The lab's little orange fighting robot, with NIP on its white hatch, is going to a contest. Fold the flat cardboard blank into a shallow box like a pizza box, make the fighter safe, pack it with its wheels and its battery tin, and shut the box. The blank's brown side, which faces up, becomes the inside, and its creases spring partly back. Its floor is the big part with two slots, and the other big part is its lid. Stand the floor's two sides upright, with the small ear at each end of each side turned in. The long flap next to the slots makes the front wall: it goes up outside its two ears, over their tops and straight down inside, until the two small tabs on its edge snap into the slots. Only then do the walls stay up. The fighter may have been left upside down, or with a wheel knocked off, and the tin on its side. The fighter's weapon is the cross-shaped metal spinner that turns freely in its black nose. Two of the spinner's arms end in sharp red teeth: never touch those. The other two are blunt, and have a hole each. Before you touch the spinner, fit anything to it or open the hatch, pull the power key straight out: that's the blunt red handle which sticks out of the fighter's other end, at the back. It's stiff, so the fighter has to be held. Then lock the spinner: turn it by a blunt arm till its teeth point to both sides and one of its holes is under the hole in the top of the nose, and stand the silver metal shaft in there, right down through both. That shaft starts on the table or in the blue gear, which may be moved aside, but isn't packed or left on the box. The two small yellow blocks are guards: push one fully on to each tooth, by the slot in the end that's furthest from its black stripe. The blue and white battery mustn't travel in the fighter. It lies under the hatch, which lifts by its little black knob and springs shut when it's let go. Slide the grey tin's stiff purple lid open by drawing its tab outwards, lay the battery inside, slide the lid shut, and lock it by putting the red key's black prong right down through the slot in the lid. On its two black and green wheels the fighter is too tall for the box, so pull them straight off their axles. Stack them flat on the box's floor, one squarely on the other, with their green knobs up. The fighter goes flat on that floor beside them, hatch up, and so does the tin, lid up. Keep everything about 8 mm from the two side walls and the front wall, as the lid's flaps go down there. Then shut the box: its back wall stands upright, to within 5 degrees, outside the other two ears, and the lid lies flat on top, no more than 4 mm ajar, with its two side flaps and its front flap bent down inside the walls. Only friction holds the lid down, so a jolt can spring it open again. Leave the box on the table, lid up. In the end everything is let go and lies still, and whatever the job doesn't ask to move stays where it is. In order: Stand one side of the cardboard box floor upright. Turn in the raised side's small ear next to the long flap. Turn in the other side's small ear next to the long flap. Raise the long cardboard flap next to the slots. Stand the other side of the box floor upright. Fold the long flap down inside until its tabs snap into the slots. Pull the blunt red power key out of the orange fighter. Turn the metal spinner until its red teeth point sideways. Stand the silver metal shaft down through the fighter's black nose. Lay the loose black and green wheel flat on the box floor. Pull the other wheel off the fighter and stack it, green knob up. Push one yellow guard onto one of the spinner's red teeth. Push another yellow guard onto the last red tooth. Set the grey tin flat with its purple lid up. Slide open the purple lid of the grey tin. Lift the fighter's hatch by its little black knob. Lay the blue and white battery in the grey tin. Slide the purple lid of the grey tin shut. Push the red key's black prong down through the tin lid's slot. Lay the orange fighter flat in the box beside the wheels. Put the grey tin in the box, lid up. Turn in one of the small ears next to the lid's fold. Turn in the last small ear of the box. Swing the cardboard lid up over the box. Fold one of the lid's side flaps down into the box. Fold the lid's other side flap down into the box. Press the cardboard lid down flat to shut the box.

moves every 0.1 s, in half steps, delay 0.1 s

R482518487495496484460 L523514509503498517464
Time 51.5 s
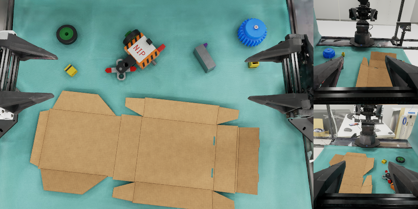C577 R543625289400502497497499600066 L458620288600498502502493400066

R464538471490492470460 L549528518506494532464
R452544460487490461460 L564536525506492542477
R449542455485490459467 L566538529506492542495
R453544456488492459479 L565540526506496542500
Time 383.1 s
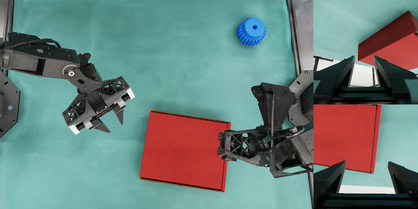C577 R547663259482598502598518489066 L479671273526588460583501556030

hold
hold
hold
hold
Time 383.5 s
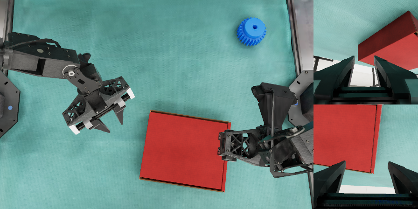C577 R547663259482598502598518489066 L479671273526588460583501556030

done
